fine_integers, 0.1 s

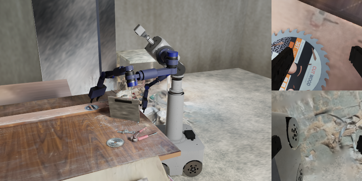R 227 -421 -327, 14 1 -99, -3 -100 -1, 82. L 748 192 71, 32 -29 -90, -73 -68 -4, 58. Base. Camera 610 2146 867, -11 -93 -34, -99 11 0
22706,-42111,-32736,-31206,514,-2264,8200,74833,19186,7141,26801,-11857,6376,5820,0,0,0

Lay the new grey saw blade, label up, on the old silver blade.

22723,-42100,-32736,-31206,505,-2264,8200,74515,20183,7357,26580,-10791,6976,5807,0,0,19
